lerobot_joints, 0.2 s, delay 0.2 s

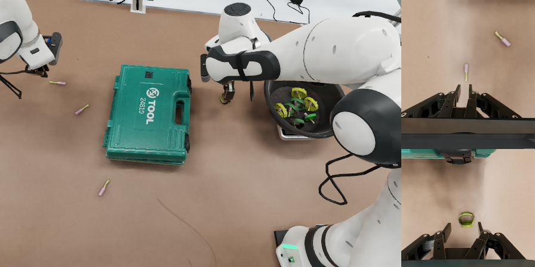R joints 43 31 -21 -111 1 132 -62, 545 -287 62, -1 -17 -98, 100 -1 0, 64. L joints -14 26 -6 -123 7 152 69, 574 329 65, 1 0 -100, -100 4 -1, 23. Camera -1 -2 851, 42 -20 -89, -6 -98 20
{"right_j1.pos": 43.5, "right_j2.pos": 30.7, "right_j3.pos": -21.1, "right_j4.pos": -110.7, "right_j5.pos": 0.8, "right_j6.pos": 131.6, "right_j7.pos": -62.4, "right_grip.pos": 71, "left_j1.pos": -14.4, "left_j2.pos": 25.8, "left_j3.pos": -5.9, "left_j4.pos": -123.2, "left_j5.pos": 6.8, "left_j6.pos": 152.3, "left_j7.pos": 68.8, "left_grip.pos": 25}

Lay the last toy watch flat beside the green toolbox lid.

{"right_j1.pos": 42.2, "right_j2.pos": 34.8, "right_j3.pos": -20.2, "right_j4.pos": -111.0, "right_j5.pos": 2.1, "right_j6.pos": 136.2, "right_j7.pos": -63.2, "right_grip.pos": 70, "left_j1.pos": -14.4, "left_j2.pos": 25.8, "left_j3.pos": -5.9, "left_j4.pos": -123.2, "left_j5.pos": 6.8, "left_j6.pos": 152.3, "left_j7.pos": 68.8, "left_grip.pos": 26}
